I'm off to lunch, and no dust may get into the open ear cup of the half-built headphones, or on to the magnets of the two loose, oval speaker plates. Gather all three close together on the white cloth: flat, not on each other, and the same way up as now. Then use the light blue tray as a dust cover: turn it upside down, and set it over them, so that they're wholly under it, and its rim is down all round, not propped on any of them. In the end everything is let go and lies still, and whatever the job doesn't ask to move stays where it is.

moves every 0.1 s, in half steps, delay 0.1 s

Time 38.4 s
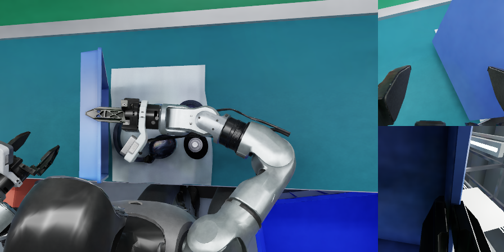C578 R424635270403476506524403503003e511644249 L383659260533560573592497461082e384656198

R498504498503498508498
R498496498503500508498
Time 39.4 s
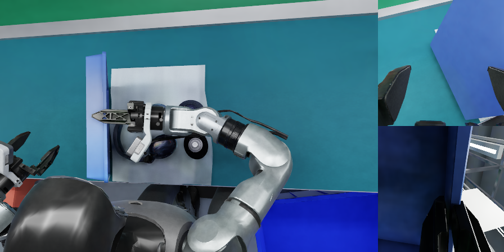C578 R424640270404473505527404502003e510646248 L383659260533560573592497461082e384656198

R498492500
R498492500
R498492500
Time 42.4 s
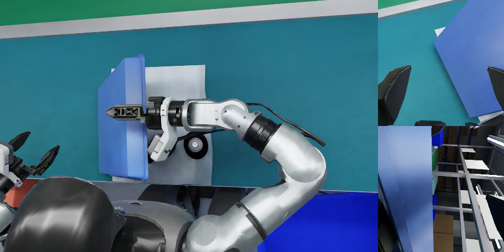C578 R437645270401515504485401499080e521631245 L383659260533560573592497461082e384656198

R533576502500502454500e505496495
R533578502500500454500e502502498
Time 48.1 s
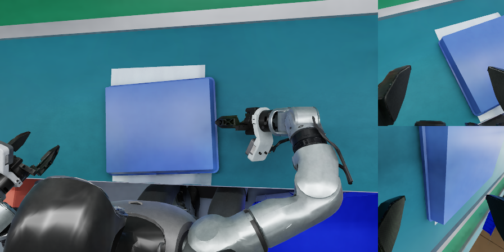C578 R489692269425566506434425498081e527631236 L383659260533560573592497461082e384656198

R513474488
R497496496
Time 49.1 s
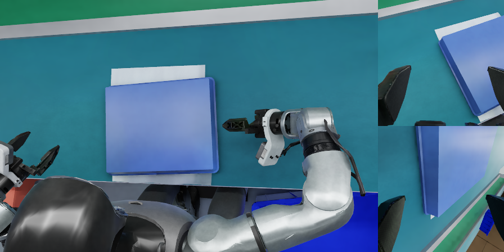C578 R493687267424565504435424497081e529626234 L383659260533560573592497461082e384656198

hold
hold
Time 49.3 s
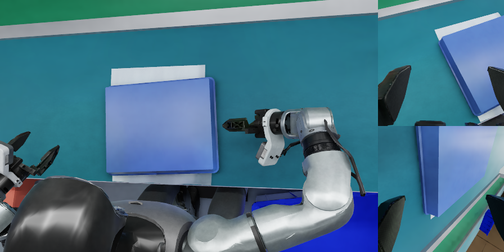C578 R493687267424565504435424497081e529626234 L383659260533560573592497461082e384656198

hold
hold
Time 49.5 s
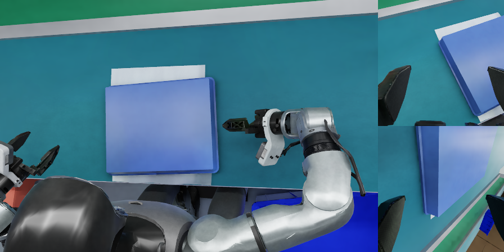C578 R493686267424565504435424497081e529626234 L383659260533560573592497461082e384656198

hold
hold
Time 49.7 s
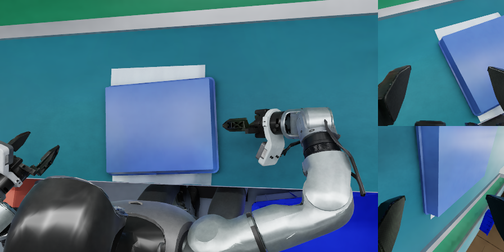C578 R493686267424565504435424497081e529626234 L383659260533560573592497461082e384656198

done
